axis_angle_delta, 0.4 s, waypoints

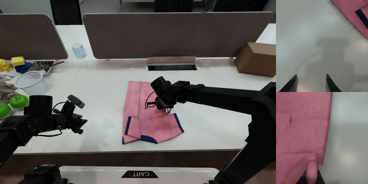R 350 -129 69, 48 -8 -87, 5 -99 12, 12. L 234 247 112, 53 -38 -76, -58 -82 1, 33. Camera -50 0 621, 66 1 -75, 1 -100 0

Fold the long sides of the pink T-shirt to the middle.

right position: 0.0 5.5 4.0; rotation: -0.99 -0.10 -0.06 13.7; gripper: 0.0
left position: -0.4 -0.2 0.0; rotation: -0.13 -0.21 -0.97 3.5; gripper: 3.4
